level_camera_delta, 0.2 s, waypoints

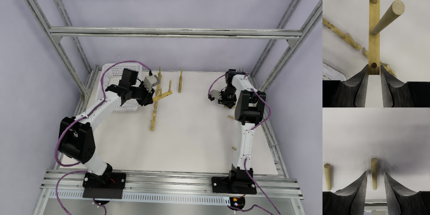R 412 915 633, 0 100 -2, 8 2 100, 26. L -62 736 548, 67 63 40, 51 0 -86, 18. Camera 928, -1 83 56, 100 1 0

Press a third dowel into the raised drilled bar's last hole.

R499500501501500501474 L500500500503499496482
